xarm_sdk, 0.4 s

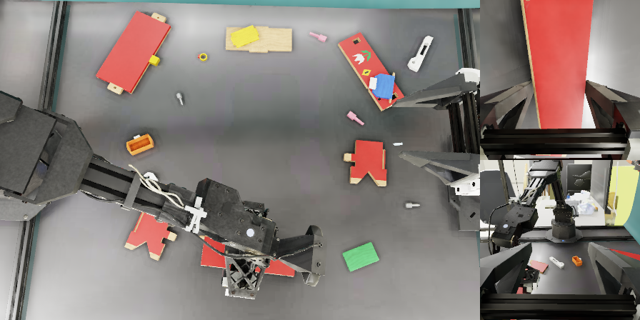R 0 -183 318, -1 99 11, 100 1 -3, 61. L -150 27 35, -7 14 -99, -99 8 8, 53. Camera -173 14 812, 25 2 -97, 3 -100 -1
right.set_servo_cartesian([-0.3, -183.5, 317.8, -13.8, -83.2, -75.5])
right.set_gripper_position(850)
left.set_servo_cartesian([-149.6, 27.2, 34.6, 175.4, 7.8, -95.1])
left.set_gripper_position(749)

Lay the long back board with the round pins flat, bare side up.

right.set_servo_cartesian([-43.9, -134.2, 281.1, 152.3, -68.3, -233.4])
left.set_servo_cartesian([-111.5, 50.5, 100.3, 136.4, 8.7, -113.7])
left.set_gripper_position(174)
